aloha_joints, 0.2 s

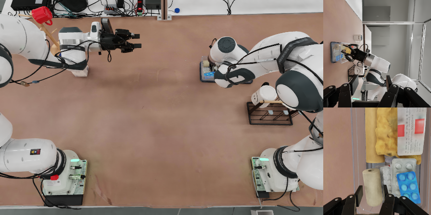R joints 50 28 -23 -126 -20 170 143, 568 -257 65, 37 -6 -93, -93 3 -38, 45. L joints 2 21 -19 -122 -97 105 54, 530 134 305, 2 -100 0, 0 0 100, 61. Camera -85 18 1038, 36 1 -93, 0 -100 -2
[0.034, 0.374, -0.323, -2.123, -1.698, 1.835, 0.937, 0.68, 0.868, 0.496, -0.407, -2.207, -0.344, 2.975, 2.498, 0.51]

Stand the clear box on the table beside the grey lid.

[0.034, 0.374, -0.323, -2.123, -1.698, 1.835, 0.937, 0.68, 0.838, 0.296, -0.376, -2.274, -0.306, 2.817, 2.399, 0.51]
